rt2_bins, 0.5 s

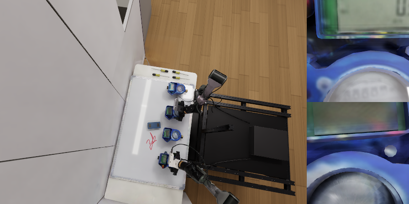R 196 -123 93, 46 1 -89, -1 -100 -2, 100. L 187 261 87, 47 -2 -88, -2 -100 1, 82. Camera 342 119 1288, 4 -24 -97, -99 -16 0

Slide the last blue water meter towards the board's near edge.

0 128 128 128 128 128 128 0 126 130 127 131 132 129 0
